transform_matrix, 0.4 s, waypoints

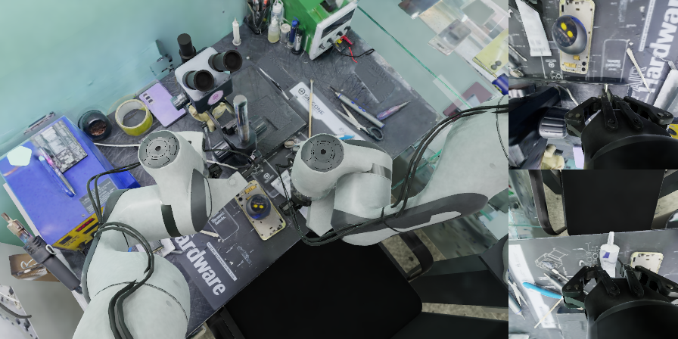R 422 -80 22, -2 -1 -100, -5 100 0, 40. L 575 110 46, 0 -11 -99, -14 98 -11, 7. Camera 305 140 937, 27 -17 -95, -54 -84 0
right matrix: -0.999 -0.046 -0.024 0.422 -0.046 0.999 -0.005 -0.080 0.024 -0.004 -1.000 0.022; gripper: 0.040
left matrix: -0.989 -0.145 0.002 0.575 -0.144 0.983 -0.114 0.110 0.014 -0.113 -0.993 0.046; gripper: 0.007

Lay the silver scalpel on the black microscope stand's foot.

right matrix: -0.999 -0.032 -0.006 0.427 -0.032 0.999 0.000 -0.076 0.006 0.001 -1.000 0.017; gripper: 0.000
left matrix: -0.992 -0.125 0.017 0.587 -0.126 0.982 -0.141 0.102 0.001 -0.142 -0.990 0.039; gripper: 0.000
